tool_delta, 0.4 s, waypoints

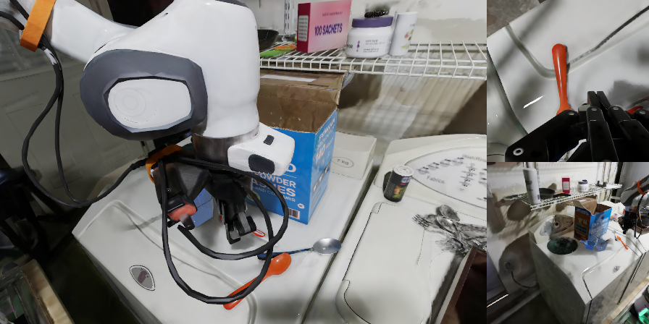R -43 338 277, -3 100 0, -42 -2 91, 0. Camera 453, -4 55 83, 100 8 0

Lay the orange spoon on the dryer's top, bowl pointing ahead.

R450464550503495492534
